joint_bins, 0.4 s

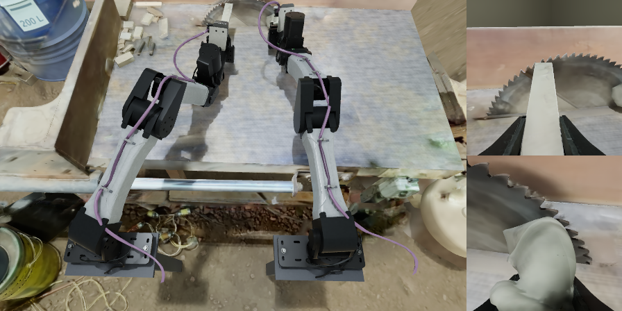R joints 4 175 147 7 -5 -2, 752 -189 31, 92 14 -36, 15 -99 0, 33. L joints -24 162 110 56 -16 1, 660 2 91, 99 -15 5, -15 -99 0, 23. Camera -63 -41 726, 41 0 -91, 2 -100 0

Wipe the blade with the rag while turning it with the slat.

128 128 127 128 128 128 0 128 128 128 127 128 128 0
